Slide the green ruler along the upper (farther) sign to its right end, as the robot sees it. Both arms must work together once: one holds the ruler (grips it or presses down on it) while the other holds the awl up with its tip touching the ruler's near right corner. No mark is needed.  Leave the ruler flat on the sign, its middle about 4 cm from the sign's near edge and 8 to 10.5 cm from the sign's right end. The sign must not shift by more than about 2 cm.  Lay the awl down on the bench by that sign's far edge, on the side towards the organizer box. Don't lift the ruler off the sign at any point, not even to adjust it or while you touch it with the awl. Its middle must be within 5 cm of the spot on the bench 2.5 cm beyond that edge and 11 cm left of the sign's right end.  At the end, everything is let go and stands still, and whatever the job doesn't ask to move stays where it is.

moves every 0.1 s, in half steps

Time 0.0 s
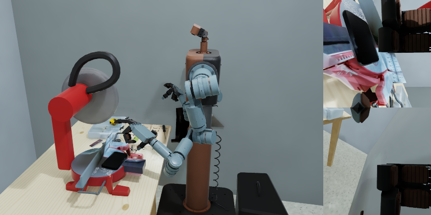C520 R505677800422562506489496401145e582672785 L456674600443582509419443514147e541673613

R494502489502494498492 L501500508497502496493
R491506483505490493492 L498496514495504497492
R491506481507488493500 L498494516493506497500e528504486
R489506481507488495500e525496488 L499494518495506495500e538504480
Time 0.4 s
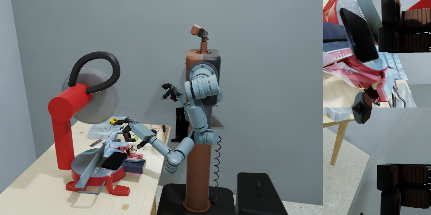C520 R502677796423564502498500400135e582671786 L456674603447585507417447519138e544673612

R492506487505490495500e526496482 L500496516497504496500
R496506486503492493493 L500496512495504497495
R493508481505490493492 L498496516495504495495
R491508479505488495500 L498494516495504495500e522502485
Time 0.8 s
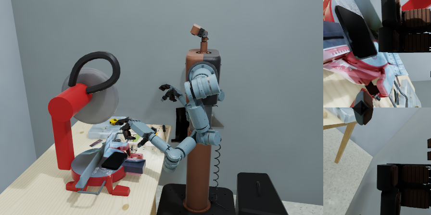C520 R500677791426567497506503400127e586671784 L457674606451587505416452524132e547674610

R491506481505488493500 L498494516495506495500e525502480
R494506487505492495500 L500496514495506497500
R494506487505492495492 L498494514496504499494
R493506481505488493492e512498500 L499496518495504497494
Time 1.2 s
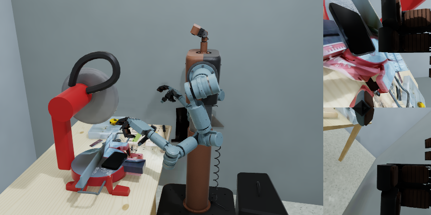C520 R498678786429570493516507401120e586671786 L457673609455589503415456530127e549674608

R491506479505488495500e510498503 L498494516495504495500
R493508479507488493500 L498494516495504495500e508502489
R494506485505490493500 L498494514498504498500e508502489
R494504487503492495493 L500496514497506496494
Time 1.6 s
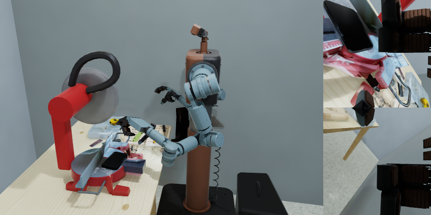C520 R497679782432573490525510404117e587671787 L457673612459591500415461535124e551674606

R493506481505490495493 L498496516495506495494
R493506479507488495500 L499494518493504497500
R495506480505488493500 L499492518495504497500
R495506482503490493500 L498494514497504496500
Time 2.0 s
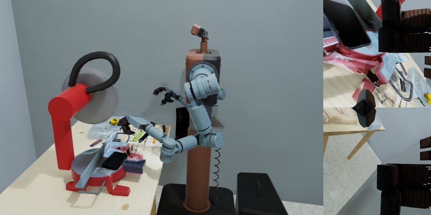C520 R495679776436576486534512407111e588670788 L458674616463593497414467540119e550674605

R495506482505492495492 L498494514495504497494
R495506480505490495492 L499494518495506495494
R495506479505488495500 L499492518495506497500
R495506479507488493500 L498494516495504497500
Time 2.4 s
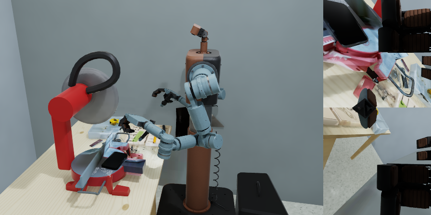C520 R494680771441579484543515411102e588670790 L458673619467594494415473545112e549675604

R496506484505490495500 L498494514497504496500
R496506484503492495492 L498494516497504496494
R497506478505490493492 L497494519495506497494
R497504478505488495500 L497494519495506497500
